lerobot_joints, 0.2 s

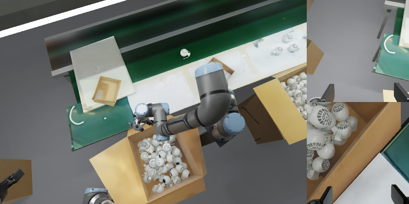R joints -28 -118 -120 -32 90 -57, 355 -87 61, 0 0 -100, 88 48 0, 88. L joints -44 -53 -110 -86 70 41, 372 537 544, 49 0 -87, 2 -100 1, 87. Camera 81 22 1379, 26 -18 -95, -57 -82 0
{"right_j1.pos": -28.1, "right_j2.pos": -118.3, "right_j3.pos": -119.7, "right_j4.pos": -31.9, "right_j5.pos": 89.9, "right_j6.pos": -57.0, "right_grip.pos": 100, "left_j1.pos": -43.6, "left_j2.pos": -52.6, "left_j3.pos": -110.5, "left_j4.pos": -85.7, "left_j5.pos": 69.7, "left_j6.pos": 40.6, "left_grip.pos": 99}

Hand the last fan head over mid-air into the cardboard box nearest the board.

{"right_j1.pos": -43.2, "right_j2.pos": -122.1, "right_j3.pos": -112.6, "right_j4.pos": -35.2, "right_j5.pos": 89.9, "right_j6.pos": -54.2, "right_grip.pos": 100, "left_j1.pos": -43.6, "left_j2.pos": -52.6, "left_j3.pos": -110.5, "left_j4.pos": -85.7, "left_j5.pos": 69.7, "left_j6.pos": 40.6, "left_grip.pos": 100}
